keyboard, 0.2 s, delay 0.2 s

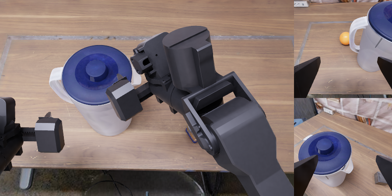R -10 439 275, -49 54 68, 82 1 58, 86. L -244 513 202, 1 65 76, 100 1 -2, 86. Camera 794, 0 90 43, 100 0 0

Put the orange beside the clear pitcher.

R> a20 f1 s5 q2 j1
